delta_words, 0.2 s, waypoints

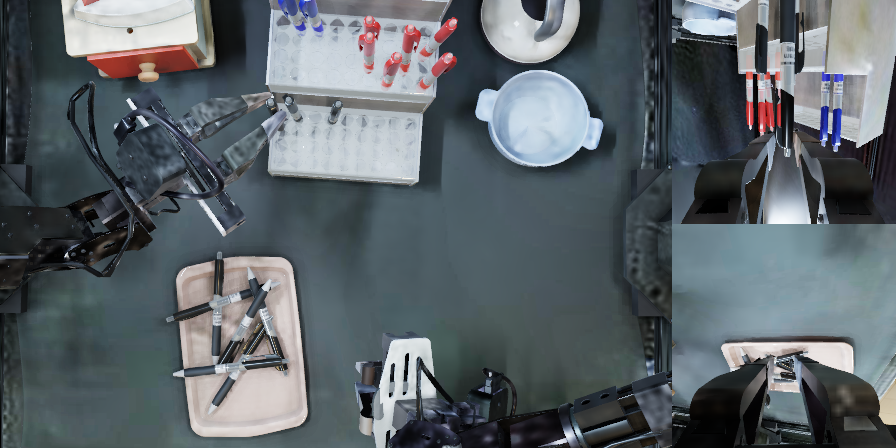R 38 744 -155, -33 93 17, -6 16 -99, 16. L -60 638 125, 81 13 58, -58 1 81, 13. Camera 852, 1 100 2, 100 -1 0

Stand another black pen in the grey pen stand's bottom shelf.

R left 2 up 1 near 13 tipnear 1 ccw 6 close 1 L right 0 tipaway 0 close 13
